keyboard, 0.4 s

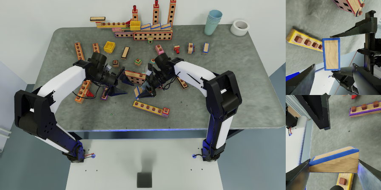R -23 708 398, -77 56 -28, 2 47 88, 63. L -76 673 402, 78 62 -5, 59 -73 35, 54. Camera 823, -1 88 48, 100 1 0

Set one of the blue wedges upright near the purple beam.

R> x41 L> d1 f1 s1
